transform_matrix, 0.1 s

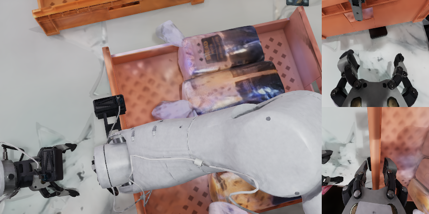R 371 88 95, 31 5 -95, 7 -100 -3, 46. L 330 222 74, 1 -82 -57, -99 5 -9, 104. Camera 230 25 970, 24 -4 -97, -17 -99 0
right matrix: 0.949 0.067 0.307 0.371 0.054 -0.997 0.048 0.088 0.309 -0.029 -0.951 0.095; gripper: 0.046
left matrix: -0.105 -0.994 0.010 0.330 -0.566 0.051 -0.823 0.222 0.818 -0.092 -0.568 0.074; gripper: 0.104

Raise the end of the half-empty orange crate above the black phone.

right matrix: 0.949 0.069 0.308 0.370 0.056 -0.997 0.049 0.088 0.310 -0.029 -0.950 0.091; gripper: 0.045
left matrix: -0.125 -0.992 -0.019 0.328 -0.568 0.087 -0.818 0.221 0.813 -0.092 -0.575 0.068
